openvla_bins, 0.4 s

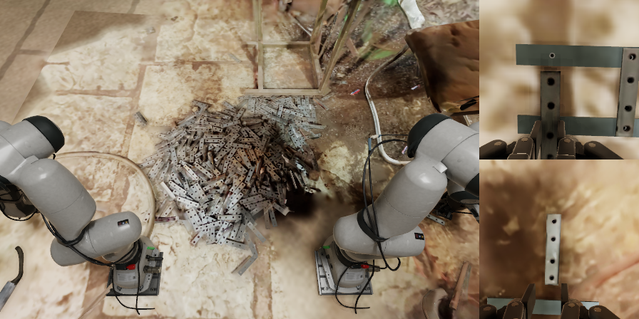R 830 211 1150, 0 44 90, -48 79 -39, 30. L -838 196 1226, 1 44 90, 10 -90 44, 20. Camera 1214, -1 -44 -90

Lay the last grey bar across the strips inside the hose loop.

145 149 151 128 130 133 85 112 131 137 128 128 128 0
